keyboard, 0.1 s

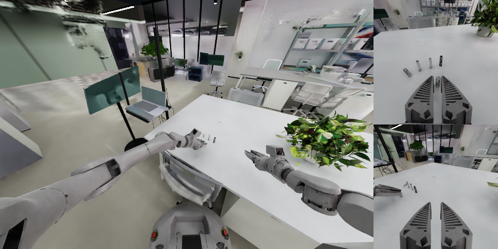R 387 534 399, -3 54 84, 100 0 4, 31. L 140 624 552, 64 60 47, 60 0 -80, 25. Base. Camera 667, 0 62 78, 100 0 0

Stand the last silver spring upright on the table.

L> a3 r6 s2 z2
